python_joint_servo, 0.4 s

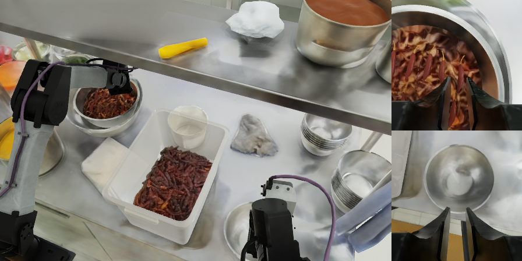R joints 32 49 24 -21 15 14, 220 -202 203, 71 15 -69, 20 -98 0, 21. L joints 5 143 104 -6 -19 -19, 597 395 102, 63 38 -68, 52 -85 1, 21. Camera -61 -153 872, 58 23 -78, 37 -93 0
right.servo_j([0.563, 0.848, 0.418, -0.361, 0.255, 0.252])
right.gripper.move(0.021)
left.servo_j([0.085, 2.504, 1.819, -0.113, -0.333, -0.334])
left.gripper.move(0.021)

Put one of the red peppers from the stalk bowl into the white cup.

right.servo_j([0.554, 0.847, 0.431, -0.366, 0.243, 0.239])
right.gripper.move(0.022)
left.gripper.move(0.022)
